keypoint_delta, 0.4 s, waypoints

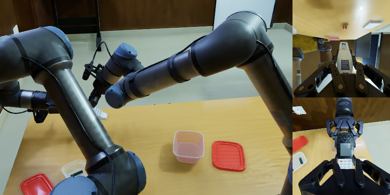R -245 652 1010, -58 81 3, 3 -1 100, 49. L -283 633 1011, 99 10 -4, 3 0 100, 54. Camera 775, 0 51 86, 100 0 0

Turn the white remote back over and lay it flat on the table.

R500500500501500534499500465 L498502500499500462502500541
